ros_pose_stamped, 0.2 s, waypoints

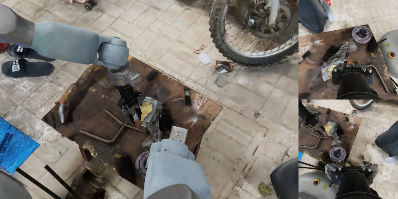R 425 -249 158, 33 11 -94, 34 -94 0, 103. L 546 -16 58, -8 -33 -94, -97 23 0, 26. Camera 52 -421 1094, 47 33 -82, 59 -81 1
right_pose: {position: {x: 0.4255, y: -0.2493, z: 0.1584}, orientation: {x: -0.970, y: -0.171, z: -0.173, w: 0.028}}
right_gripper: {position: 0.1025}
left_pose: {position: {x: 0.5463, y: -0.0156, z: 0.0578}, orientation: {x: 0.613, y: -0.771, z: 0.108, w: 0.137}}
left_gripper: {position: 0.0264}

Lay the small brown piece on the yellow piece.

right_pose: {position: {x: 0.4251, y: -0.2493, z: 0.1578}, orientation: {x: -0.971, y: -0.167, z: -0.170, w: 0.027}}
right_gripper: {position: 0.1036}
left_pose: {position: {x: 0.5846, y: -0.0002, z: 0.0578}, orientation: {x: 0.611, y: -0.772, z: 0.108, w: 0.137}}
left_gripper: {position: 0.0161}
